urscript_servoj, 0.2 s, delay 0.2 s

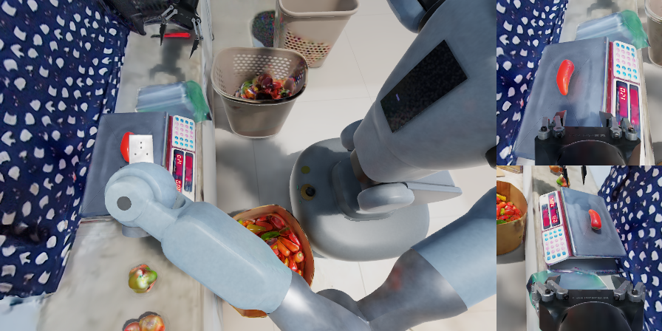R joints -119 -18 78 77 47 11 -51, 582 -378 235, 45 54 -71, 89 -22 40, 87. L joints -10 -66 27 -72 1 35 61, 669 -9 183, 36 -49 -80, -93 -10 -36, 58. Camera 418 247 750, -4 -39 -92, -100 9 0
servoj([-2.0723, -0.3207, 1.3549, 1.3376, 0.8194, 0.1877, -0.8909]) # right
rq_move(40) # right
servoj([-0.1688, -1.1458, 0.4762, -1.2624, 0.0224, 0.6034, 1.0696]) # left
rq_move(113) # left

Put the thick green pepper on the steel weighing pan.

rq_move(38) # right
servoj([0.0514, -0.7900, 0.3641, -1.6868, -0.0589, 0.5797, 1.0201]) # left
rq_move(112) # left
